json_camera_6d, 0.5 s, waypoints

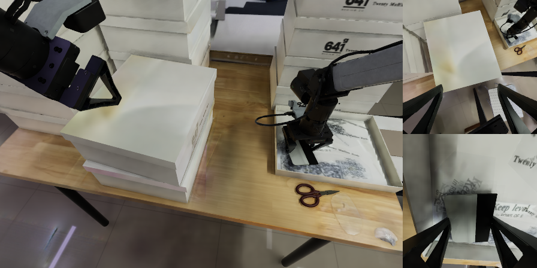R 296 42 646, 5 66 75, 100 -7 0, 71. L -172 -73 331, 29 19 94, 85 39 -35, 98. Camera 553, -3 -64 -77
{"right": {"position": [0.296, 0.042, 0.646], "rotation": [-0.053, -0.752, 0.657, 0.998, -0.070, 0.000], "gripper": 0.071}, "left": {"position": [-0.172, -0.073, 0.331], "rotation": [0.428, -0.902, 0.051, 0.855, 0.386, -0.347], "gripper": 0.098}}

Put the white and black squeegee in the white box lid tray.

{"right": {"position": [0.298, 0.039, 0.648], "rotation": [-0.034, -0.761, 0.648, 0.999, -0.045, -0.001], "gripper": 0.088}, "left": {"position": [-0.172, -0.074, 0.332], "rotation": [0.422, -0.905, 0.059, 0.859, 0.378, -0.345], "gripper": 0.098}}
